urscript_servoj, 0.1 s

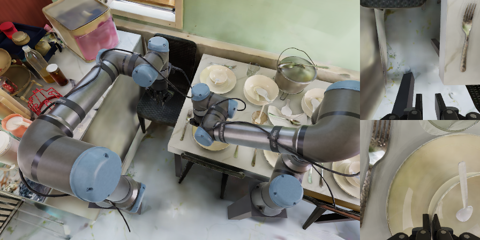R joints -28 -96 -119 -62 87 -302, 334 -72 81, 1 -15 -99, 8 -99 15, 6. L joints -105 -88 -103 -89 91 1, 375 149 233, -14 4 -99, -27 -96 0, 19. Camera -177 30 1049, 49 2 -87, 5 -100 0
servoj([-0.4847, -1.6826, -2.0756, -1.0790, 1.5217, -5.2756]) # right
rq_move(239) # right
servoj([-1.8276, -1.5299, -1.8032, -1.5472, 1.5843, 0.0096]) # left
rq_move(201) # left

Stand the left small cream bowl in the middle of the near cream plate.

servoj([-0.4843, -1.7075, -2.0964, -1.0341, 1.5226, -5.2757]) # right
rq_move(248) # right
rq_move(200) # left
